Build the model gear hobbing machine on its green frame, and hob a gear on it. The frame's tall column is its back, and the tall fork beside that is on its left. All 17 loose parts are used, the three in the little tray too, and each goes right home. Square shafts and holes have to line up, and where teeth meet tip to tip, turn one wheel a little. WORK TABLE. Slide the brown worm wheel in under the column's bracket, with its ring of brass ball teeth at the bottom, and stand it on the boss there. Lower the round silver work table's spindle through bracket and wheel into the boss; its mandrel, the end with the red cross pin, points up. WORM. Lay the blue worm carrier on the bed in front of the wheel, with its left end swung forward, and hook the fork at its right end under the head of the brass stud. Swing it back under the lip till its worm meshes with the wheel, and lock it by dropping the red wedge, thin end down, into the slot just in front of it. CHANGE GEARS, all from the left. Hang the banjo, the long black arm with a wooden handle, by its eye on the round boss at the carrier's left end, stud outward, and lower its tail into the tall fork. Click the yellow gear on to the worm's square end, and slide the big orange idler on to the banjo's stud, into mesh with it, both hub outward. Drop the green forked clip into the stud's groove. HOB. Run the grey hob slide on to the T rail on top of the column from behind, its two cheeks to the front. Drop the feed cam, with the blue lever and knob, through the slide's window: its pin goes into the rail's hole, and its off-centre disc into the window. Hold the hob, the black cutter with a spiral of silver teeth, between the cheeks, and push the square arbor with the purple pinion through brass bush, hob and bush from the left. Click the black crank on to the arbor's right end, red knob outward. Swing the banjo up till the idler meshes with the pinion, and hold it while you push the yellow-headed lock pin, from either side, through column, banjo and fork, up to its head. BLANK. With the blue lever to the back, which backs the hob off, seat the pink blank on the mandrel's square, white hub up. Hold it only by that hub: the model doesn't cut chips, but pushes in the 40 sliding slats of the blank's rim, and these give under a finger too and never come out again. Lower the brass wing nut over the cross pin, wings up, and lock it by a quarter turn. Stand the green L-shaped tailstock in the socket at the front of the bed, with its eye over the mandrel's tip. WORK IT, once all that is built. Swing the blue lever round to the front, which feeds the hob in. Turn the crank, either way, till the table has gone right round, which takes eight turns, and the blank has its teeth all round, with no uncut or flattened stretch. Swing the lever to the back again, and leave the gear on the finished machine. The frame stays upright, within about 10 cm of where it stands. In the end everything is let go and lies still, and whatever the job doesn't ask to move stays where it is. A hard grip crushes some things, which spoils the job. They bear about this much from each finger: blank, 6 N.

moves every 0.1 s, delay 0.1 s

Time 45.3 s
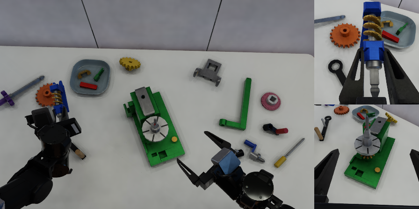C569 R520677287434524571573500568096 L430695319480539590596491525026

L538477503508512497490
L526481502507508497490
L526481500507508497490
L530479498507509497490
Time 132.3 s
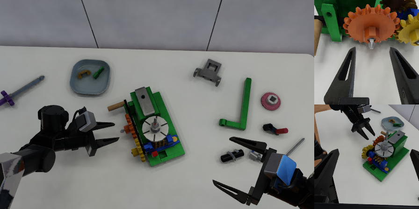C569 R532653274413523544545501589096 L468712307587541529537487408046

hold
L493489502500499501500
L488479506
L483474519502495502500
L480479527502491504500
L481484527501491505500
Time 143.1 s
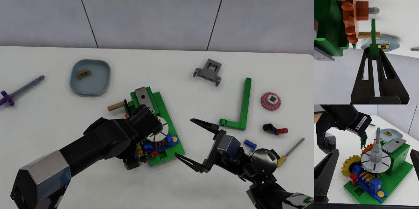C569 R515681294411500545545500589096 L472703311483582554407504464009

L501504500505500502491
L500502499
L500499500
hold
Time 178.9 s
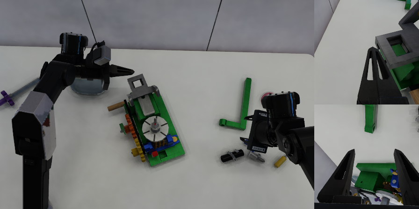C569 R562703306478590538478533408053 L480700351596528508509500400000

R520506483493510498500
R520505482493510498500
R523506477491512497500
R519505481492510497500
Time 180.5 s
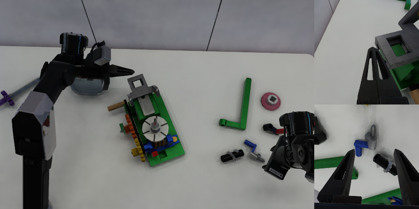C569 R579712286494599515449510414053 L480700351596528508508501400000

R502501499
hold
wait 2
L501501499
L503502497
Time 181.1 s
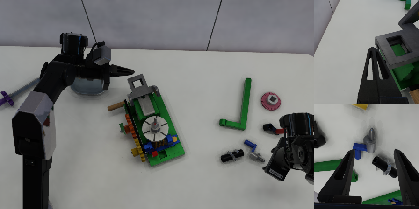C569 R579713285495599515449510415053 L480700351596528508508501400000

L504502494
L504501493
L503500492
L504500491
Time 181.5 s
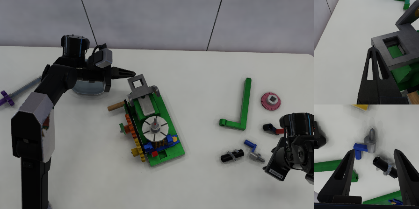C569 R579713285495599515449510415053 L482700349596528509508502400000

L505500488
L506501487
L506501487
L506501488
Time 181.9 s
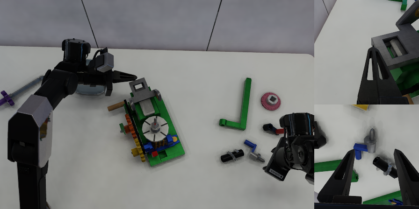C569 R579713285495599515448510415053 L483700345596528509509502400000

L504501492
L503501493
L503501493
L503501492
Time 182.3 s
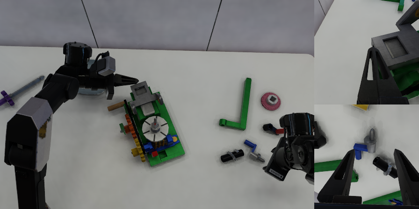C569 R579713285495599515448510415053 L484700343596528509509502400000

L504500492
L504501492
L503501493
L502501496
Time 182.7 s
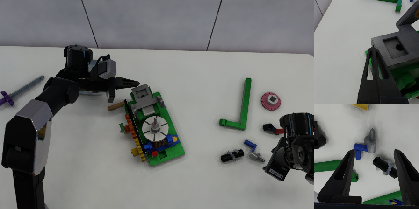C569 R579713285495599515448510415053 L485700340596528509509502400000

L502501498
hold
hold
hold
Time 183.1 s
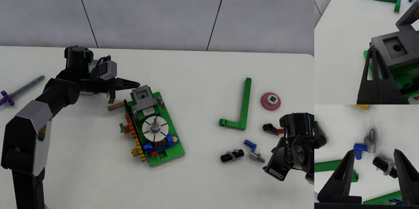C569 R579713285495599515448510415053 L485700340596528509509502400000

hold
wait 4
L500500498
hold
hold
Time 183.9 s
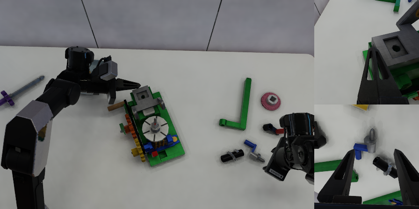C569 R579713285495599515448510415053 L485700339596528508508501400000

hold
hold
R499511504502500500470 L497493503
R498522507504501501470 L494486505
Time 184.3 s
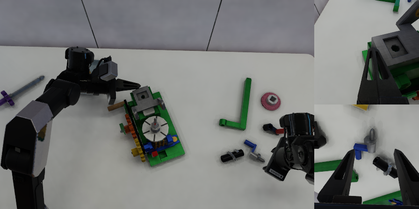C569 R579713286495599516448511415047 L485700339596528508508500400000

R497529504502500501482 L494481505
R497528502 L495482504
R497522501 L496487502
R497518500 L496486501
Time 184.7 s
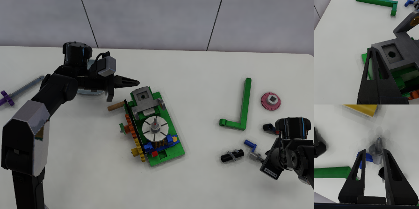C569 R580722289495598521447515417024 L485695339596528507508499400000

R497515500 L496485501
R497513500 L496485502
R498509499 L496490502
R498505499498500500476 L496493502
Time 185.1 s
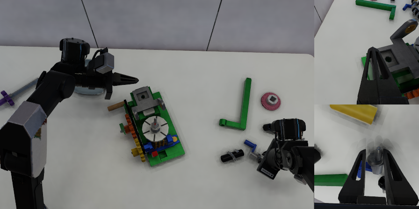C569 R579726289495598520447515416024 L484690339596528507508499400000

R498503499499500500476 L496493502
R498502499499499500489 L496491502
R498501499499499500491 L496491502
R498502499499499500491 L496491501
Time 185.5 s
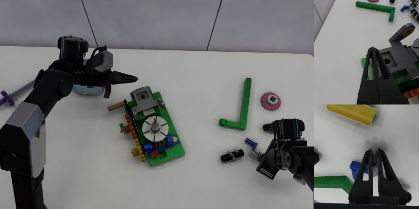C569 R579727289495598520447514417010 L484688339596528507508499400000

R498502500499499500491 L497493502
L497496502
L497498502
L497499502
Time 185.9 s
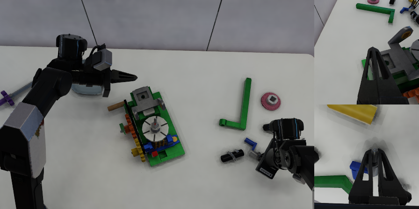C569 R579727290495598520447514416010 L484686338596528507508500400000

L497499502
L497499502
L498500502
hold
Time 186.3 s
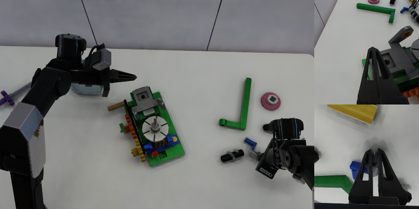C569 R579727290495598520447514416010 L483685339596528508508500400000

hold
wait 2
R500487499 L510497500501501496500
R500474500 L519494500502502493500
R494465509503499503491 L523496498503503493500
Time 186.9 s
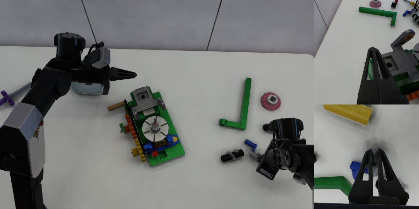C569 R579726288495599516447511416010 L485684340597524508508502400000

R488461519508497505491 L523496496503503494500
R487466518507496505491 L519496497502502495500
R482473520507495506491 L518495496502502495540
R477478523508494508491 L518495496502503494540
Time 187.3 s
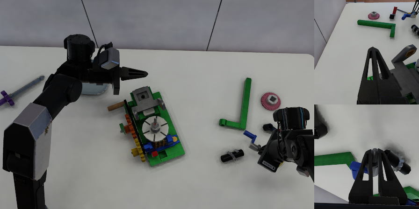C569 R575714293489597520450512415010 L492682340599516507506504400005

R473480525508493509491 L519496496502503494540
R483487516505496505491 L513498497502502497540
R483487517505495505491 L513500497501502497540
R477485520506494508491 L516497497501502495526
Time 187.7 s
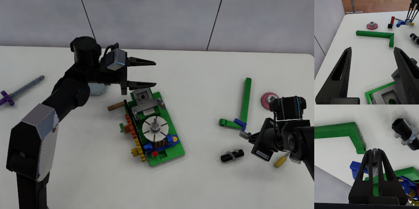C569 R566709300478594526455514412010 L498679339600509504503507400066

R472482525508493509491 L519496495502503494510
R472482525507493509491 L519498494502503495500
R471482525507493509491 L516498495501502495500
R472482526507493509491 L516498495501502495500
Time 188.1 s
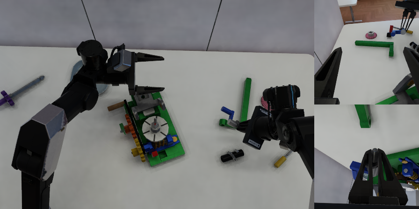C569 R556703309465588531461516409010 L503677337600501501501510400084

R482489517505495506491 L511500497501502497500
R482489516505495506491 L505502498
R477484519506494508491 L502502499
R472480524508493509491 L501500500
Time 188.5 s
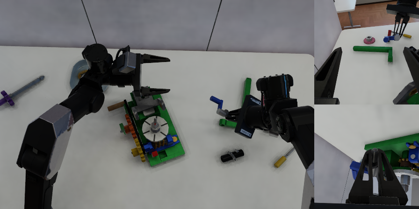C569 R548699316454583532466517408010 L507677336600498499500511401084

R482488516505496505491
R482489515504495506491
R476484518506493508491
R473481521507493509491
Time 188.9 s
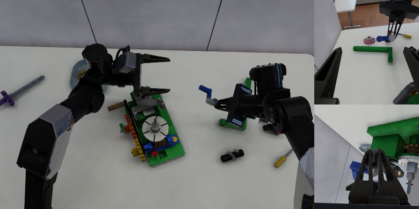C569 R540694323444576534471520406010 L507677336600498499500511401084

R474484518506493508491
R478488515505494507491
R482489513505495506491
R486490510504496505491
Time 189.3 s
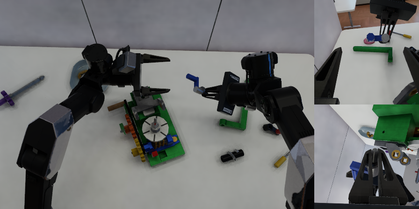C569 R531689329433567533478524406010 L507677336600498499500511401084

R491491507503498503491
R492492505503498503491
R493491504503498503491
R493490504503498503491
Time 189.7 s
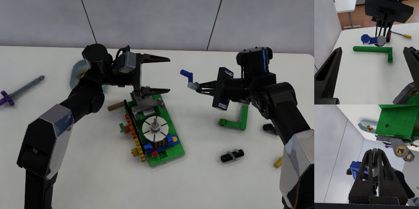C569 R527688332430564532480525405010 L507677336600498499499511401084

R493490504503498503491
R493490504503498503491
R494490504503498503491
R496491503503499502491
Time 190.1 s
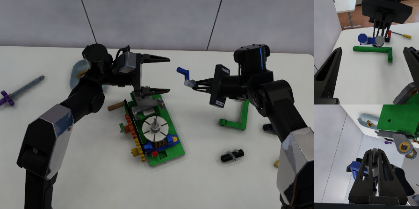C569 R524687333427561531482526405010 L507677336600498499499511401084

R498493502
R499493501
R500492500
R501492500
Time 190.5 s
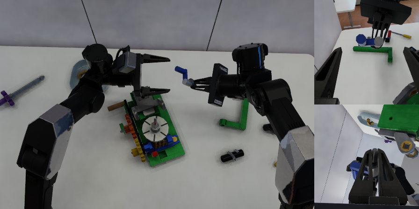C569 R523687334426560531482527405010 L507677336600498499499511401084

R501492500
R501492500
R501494500
R501495500
R501497500
hold
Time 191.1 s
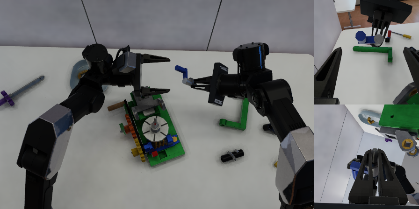C569 R523686334426559531482528406010 L507677336600498499499511401084

hold
hold
hold
hold
L508503500499499498490
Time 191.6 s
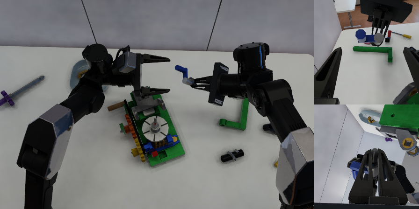C569 R523685334426559532482528406010 L507677336600498499499511401084

L517506501497499497490
L514509500498500498494
L513508500
L513503501
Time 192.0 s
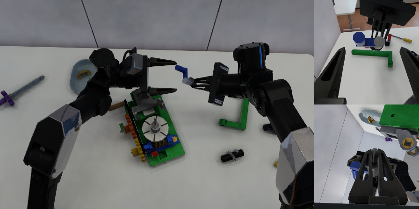C569 R523685334426559532482528406010 L512678336600495500500508400075

L510501501499500500500
L510501499
L509502501
L509501501
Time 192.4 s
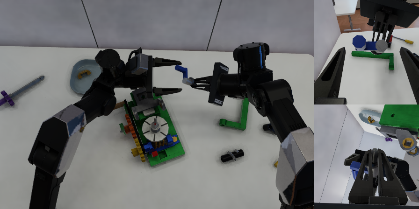C569 R523685334426559532482528406010 L515678336600494500500508400074

L507501500
L506500500
L507501501
L508501501
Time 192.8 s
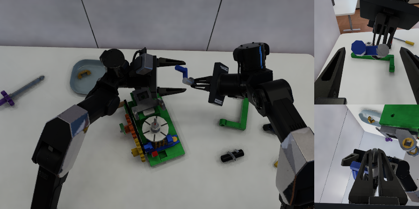C569 R523685334426559532482528406010 L518678336600494500500508400074

L505501500500500500460
L502501500500500500460
L500501501499500500460
L500501500499500500460
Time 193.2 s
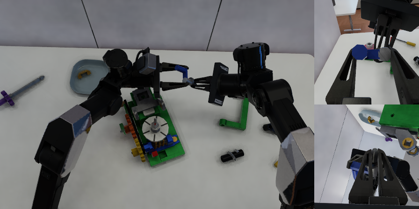C569 R523685334426559532482528406010 L520678336600494501501508400044

L500501500500500500460
L500500500500500500460
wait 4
R500500500500500500530
R500500500500500500530
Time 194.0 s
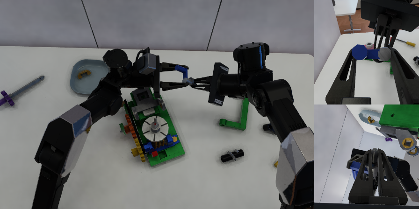C569 R523685334426559532482528406013 L520678336600494500501507400044

R500500500500500500522
hold
hold
hold
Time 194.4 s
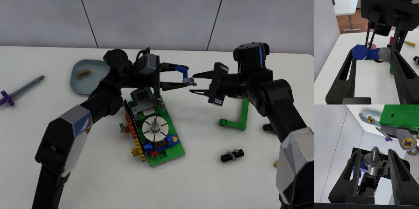C569 R523685334426559532482528406038 L520679337600494500501507400044

hold
R507494497
R515489494
R520484492
R523482493
R516487497
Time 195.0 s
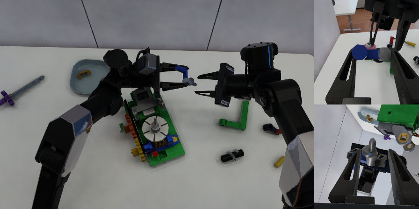C569 R527682331425559531483528405038 L520679337600494500501507400044

R508493500
R503498500
hold
hold
